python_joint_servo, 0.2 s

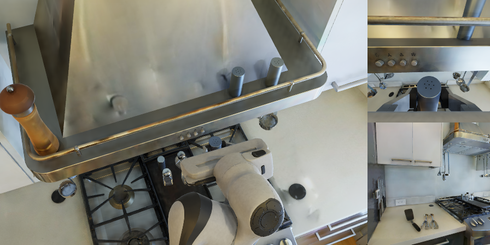R joints -26 -38 -7 -116 28 127 6, 389 -216 752, 84 -3 -54, -3 -100 0, 31. Camera -1 -2 1566, 50 -17 -85, -33 -94 -1
arm.servo_j([-0.452, -0.655, -0.130, -2.022, 0.488, 2.214, 0.109])
arm.gripper.move(0.031)

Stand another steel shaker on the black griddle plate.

arm.servo_j([-0.374, -0.746, -0.177, -2.223, 0.580, 2.328, -0.046])
arm.gripper.move(0.027)
